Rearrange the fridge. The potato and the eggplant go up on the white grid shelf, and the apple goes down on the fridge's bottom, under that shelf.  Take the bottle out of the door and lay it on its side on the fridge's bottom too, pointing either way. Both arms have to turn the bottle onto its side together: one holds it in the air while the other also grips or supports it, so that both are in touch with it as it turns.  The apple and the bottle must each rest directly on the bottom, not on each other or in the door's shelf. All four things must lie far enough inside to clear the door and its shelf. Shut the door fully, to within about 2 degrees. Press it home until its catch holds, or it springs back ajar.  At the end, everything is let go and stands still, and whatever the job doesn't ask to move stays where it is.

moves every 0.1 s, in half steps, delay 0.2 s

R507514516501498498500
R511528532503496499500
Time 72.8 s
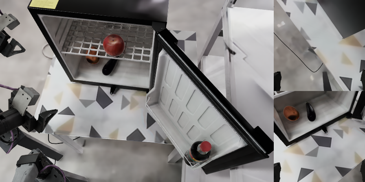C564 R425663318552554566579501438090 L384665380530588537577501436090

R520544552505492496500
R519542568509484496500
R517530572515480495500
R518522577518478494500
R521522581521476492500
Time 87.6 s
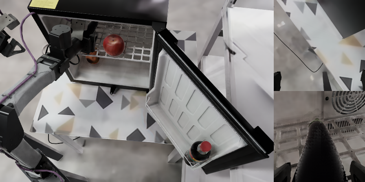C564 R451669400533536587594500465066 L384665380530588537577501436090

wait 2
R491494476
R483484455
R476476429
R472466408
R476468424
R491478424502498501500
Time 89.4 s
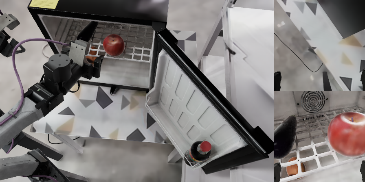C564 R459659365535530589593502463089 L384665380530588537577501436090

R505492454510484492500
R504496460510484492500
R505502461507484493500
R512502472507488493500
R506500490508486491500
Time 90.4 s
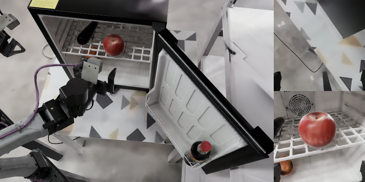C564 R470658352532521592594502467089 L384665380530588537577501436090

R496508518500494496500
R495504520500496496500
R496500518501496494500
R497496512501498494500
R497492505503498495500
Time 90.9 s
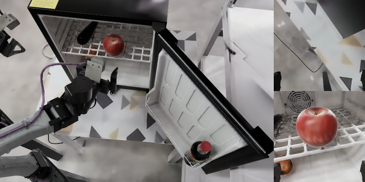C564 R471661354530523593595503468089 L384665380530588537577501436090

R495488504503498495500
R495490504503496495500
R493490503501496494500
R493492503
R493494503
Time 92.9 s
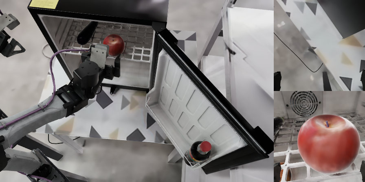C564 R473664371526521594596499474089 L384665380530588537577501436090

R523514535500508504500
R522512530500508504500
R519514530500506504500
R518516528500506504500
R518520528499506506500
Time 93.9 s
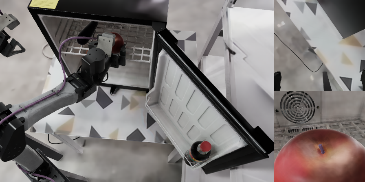C564 R477665383527521594596498472085 L384665380530588537577501436090

R509514501500506504460
R507514500500504504460
R504512500500504504460
R503504499
R503494499
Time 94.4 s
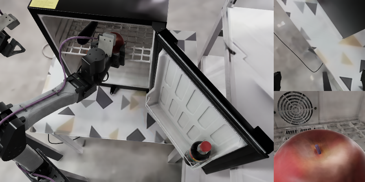C564 R478665383529520594596499470079 L384665380530588537577501436090

R501478498
R500462500
R498464499
R497474498
R495488497
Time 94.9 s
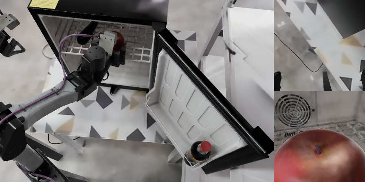C564 R479663383530520593595501469079 L384665380530588537577501436090

R495490497
R495486497
R495484497
R497482498
R497484498
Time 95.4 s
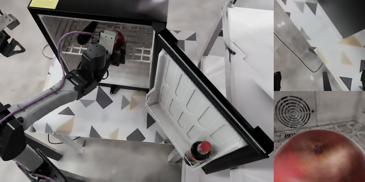C564 R479663383530522593595501469079 L384665380530588537577501436090

R497484498
R498486496
R498488496
R498488496
R498490496
R498494499
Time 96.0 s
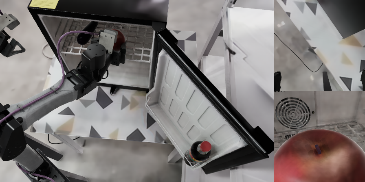C564 R479662383530522593595501469079 L384665380530588537577501436090

hold
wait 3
R506498475
R510494450501502498490
R513500426503502499490
R517512407502504501490
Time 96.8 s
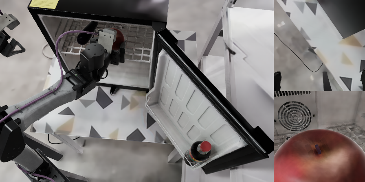C564 R479660382530521593595501469079 L384665380530588537577501436090

R517522419
R515542430500502500490
R514556436
R510558445500500500490
R513564456
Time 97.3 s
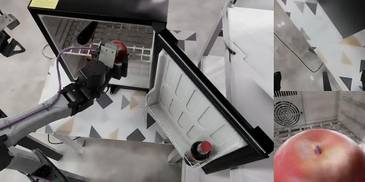C564 R482660366534519592594502465079 L384665380530588537577501436090

R514568466502500497490
R512562472
R517574487499500497490
R523584505
R525596513498500499490
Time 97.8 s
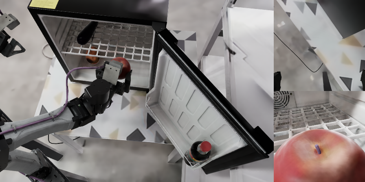C564 R485671357536519591593502462079 L384665380530588537577501436090

R525610520496502502490
R523606528
R526598535498504499490
R516578527
R516576531500504500490
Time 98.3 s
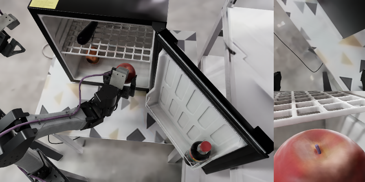C564 R490686361537520591592502462079 L384665380530588537577501436090

R519572538501506498490
R523584547501506498490
R519570538500506500490
R521558541503508499490
R526548549504508498490
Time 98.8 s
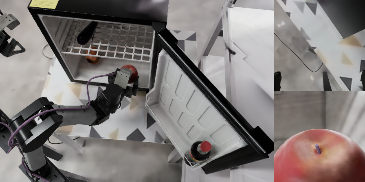C564 R492700369537522590592502462079 L384665380530588537577501436090

R529552563504508498490
R525560570502508501490
R523558573501508503490
R524552576501510503490
R520542555500510504490
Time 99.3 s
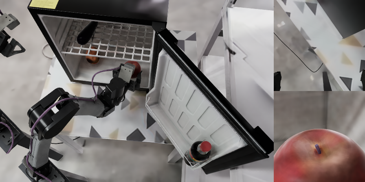C564 R496708381539520590592500460079 L384665380530588537577501436090

R520544552497510505490
R524550557495510509490
R526556565492510509490
R516566550491508511490
R512572538487508513490
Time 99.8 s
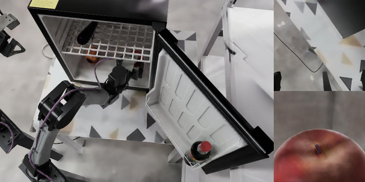C564 R500707396543514589590498457079 L384665380530588537577501436090

R514572530487508513490
R520568529487506513490
R518566525488506512490
R511572516488504512490
R506578509488504512490
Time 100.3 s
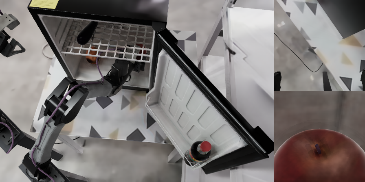C564 R503707405544515588589498455079 L384665380530588537577501436090

R504582505490502513490
R504582505491502511490
R506576506492502509490
R506572506492502509490
R502564504493502507514
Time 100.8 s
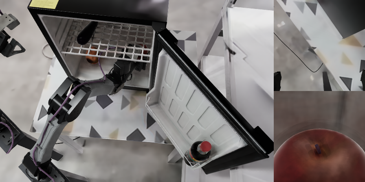C564 R504711408545517588589498455079 L384665380530588537577501436090

R500558500493502507511
R498556499493502507510
R498556499493502507500
R498556499493502507500
R497558498492502509500
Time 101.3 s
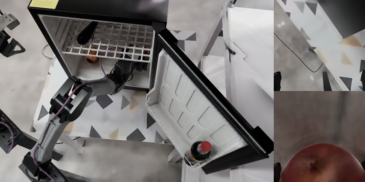C564 R505712409545517588589498455089 L384665380530588537577501436090

R497556498493502507500
R497542498496500507500
R497522498
R499504497
hold
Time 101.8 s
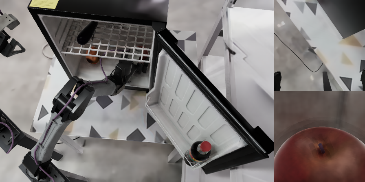C564 R505719409545521587589500454089 L384665380530588537577501436090

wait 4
R502498497
R502498497
hold
hold
hold
R489490479 L509504496503496499500
R477484458 L520506491506494499500
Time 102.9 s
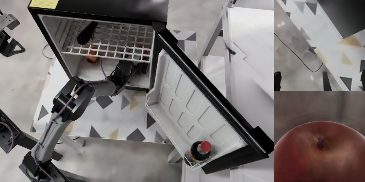C564 R505720409545522587589501454089 L384665380530588537577501436090

R464478436 L526510488508490498500
R462472427 L527506486513484498500
R467464423501502498500 L522502490515480498500
R476458421503504499500 L524504491517478496500
R481452420504506498500 L525506494519474495500
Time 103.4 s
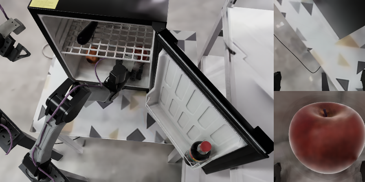C564 R498721398544524586589501454089 L389667376529587539577502436090

R483448421505506496500 L528508493519474495500
R492448448506504494500 L518502502517476496500
R495444447506506494500 L516500505518474494500
R494442442505508496500 L518504502519474493500
R486444423504510498500 L525510494520474494500
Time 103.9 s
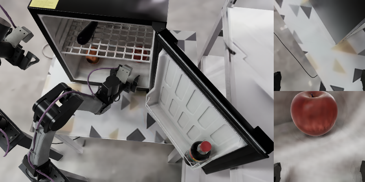C564 R493719382547528584587501450089 L396670373527584547581506442090

R495446443505510496500 L517504499518478494500
R500442446505510496500 L516500505519476493500
R498444442501512498500 L517504506520474491500
R494442426500514500500 L526512500520474494500
R499452441500512500500 L518508502518478494500
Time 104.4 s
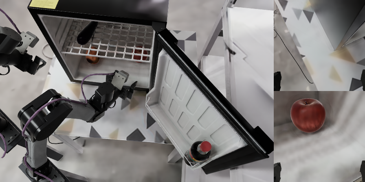C564 R489713370551527582584502447089 L401673370524580555586509450090

R502458440499512502500 L521510508518476494500
R502468436494514506500 L523514509519476495500
R497468421492516509500 L533520504521476496500
R500470439494514506500 L523516505515478498500
R506470440494514506500 L523514509517476496500
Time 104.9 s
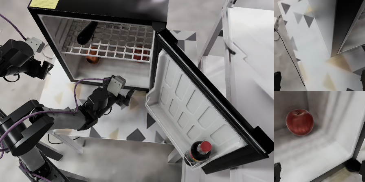C564 R489703358557526578580501440089 L408676368521574563590511458090

R512480435493514507500 L523514512519476495500
R514478420491516511500 L531520507522476495500
R510480438493512507500 L522516506518480497500
R511478444493510507500 L521516508519480495500
R515482441492510509500 L523514509522478495500
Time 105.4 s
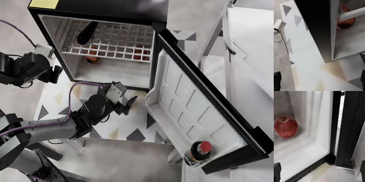C564 R492693344565526571573501432089 L415681367516570570593512466090

R520476430492512509500 L531520507524478496500
R517472445494510506500 L521518508520482498500
R518460452496506502469 L520514510519482495500
R522454450496506502469 L521510511522480495500
R525444440494508501483 L531518507524480496500
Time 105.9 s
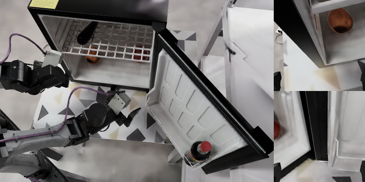C564 R496689332571530564566503425082 L421686366512564576596513475090

R520450452496506500500 L525514506521484496500
R518452455496506500500 L525504509521484492500
R517456449494506501500 L529498511523482489500
R523450436495508504500 L537506509527482491500
R517452449496506500500 L528506508522486495500
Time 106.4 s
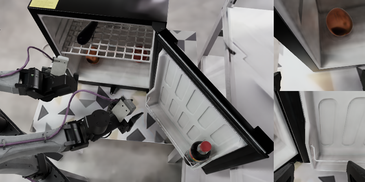C564 R501682321575531558560503420058 L427692366506558581598513483090

R515448453496506500500 L524508507522486495500
R514452450494506501500 L526504511524484491500
R519444439496508502500 L534510509527484491500
R514450450496506500500 L526508507524488496500
R511450452496506500500 L523508509524488496500
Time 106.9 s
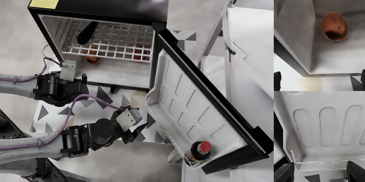C564 R507676309579533551553503415058 L433697367502551586599511491090

R511452448496506502500 L524506510525486494500
R516442437496508502500 L532514513528486493500
R513450449496506500500 L523512509524490496500
R512458454496506502500 L517512511524490499500
R514466450494506506500 L518508516525490497500
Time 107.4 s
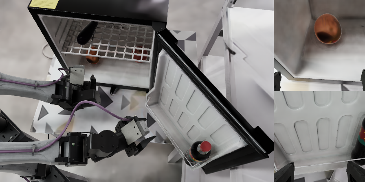C564 R512666296584532544545502411058 L440703368498543590600507499090

R522458438496508507500 L526514519526490495500
R518466448495506504500 L517512515523492500500
R519474453496506507500 L512510519522492499500
R522478453496506510500 L511506523522492499500
R530474448496506507500 L512508526522494499500
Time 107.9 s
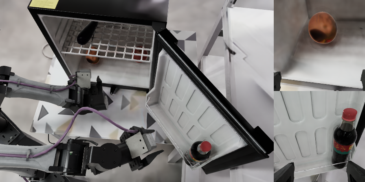C564 R516658285587532536538501408058 L445709370495536593600504503090

R535476451497508505500 L510512534519494500500
R533486469497504505500 L504510540518494502500
R530494481497502505500 L498508541516494505500
R527500491497500505500 L491508537515494509500
R524502496 L487512529512496515500
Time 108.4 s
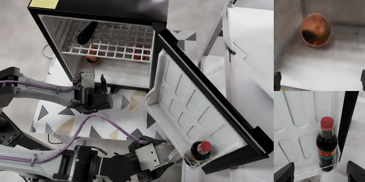C564 R524653276589534531533501405058 L449711373496531595600497505090

R521500501 L484512526509496515500
R520500503 L483510524509496515500
R518498502 L483510524508496514500
R521496501 L482510522508498514500
R520494503 L482510522508498514500
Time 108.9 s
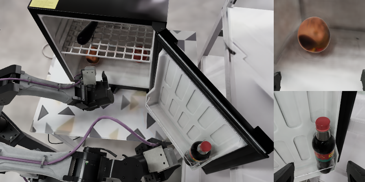C564 R528656275588536531532502405058 L449712378495529596600496506090

R517492503 L484506518507496511500
R511486505 L486500515507496511500
R509482505 L486498510506496509500
R507480504 L486498508505496510500
R507482504 L486500508505496510500
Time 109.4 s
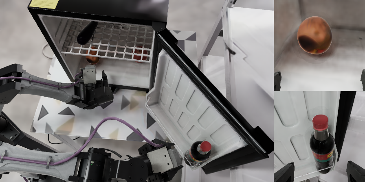C564 R530657275588537530532503405058 L449714380495528596600498506090

R507484504 L483500508505496510500
R505488503 L484500507505496510500
R503496502 L487500506506496509500
L490502501503498507500
R500504500 L493506500
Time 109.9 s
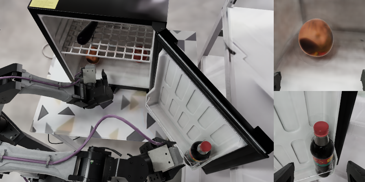C564 R531655275589535530532501405058 L448713381494526596600499506090

R498504499 L496508500
L498506499
hold
hold
hold
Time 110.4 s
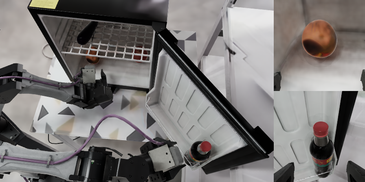C564 R531655275589536530532500405058 L447713381493525597600502507090

hold
hold
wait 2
R516504505 L501504517498496499500
R531508510 L500508535496492500500
R553516516 L500510557494488499500
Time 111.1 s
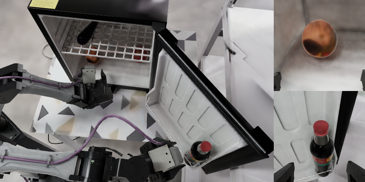C564 R531655275588536530532501405058 L447713381492525597600502507090

R566522519 L503508568493488496500
R570520520 L506508570493490493500
R571514518 L507512568490492494500
R563504516501504494500 L512514561493498493500
R559502515501506494500 L513512555493500493500
